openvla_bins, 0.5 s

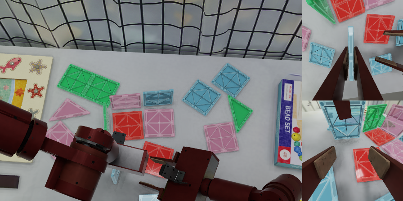R 1 165 884, -79 -9 61, 39 -84 37, 55. L -75 137 856, 4 28 96, 97 22 -10, 6. Camera 917, 0 -41 -91

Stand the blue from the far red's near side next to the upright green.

135 121 127 127 132 120 191 121 121 131 128 118 105 0
